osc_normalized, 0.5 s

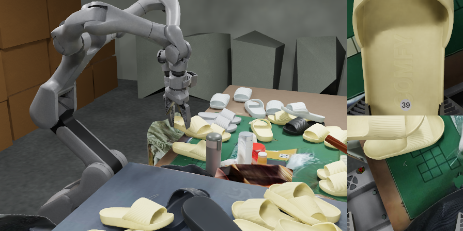R 473 -112 261, -13 31 -94, 88 -41 -25, 116. L 382 159 140, 17 -3 -98, -40 -91 -5, 82. Camera 1026 -1664 879, -32 88 -34, 94 34 0

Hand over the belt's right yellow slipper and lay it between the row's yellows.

[0.101, -0.430, -0.069, -0.126, -0.185, 0.499, -0.96, 0.076, 0.317, -0.267, -0.052, 0.002, 0.533, -0.25]
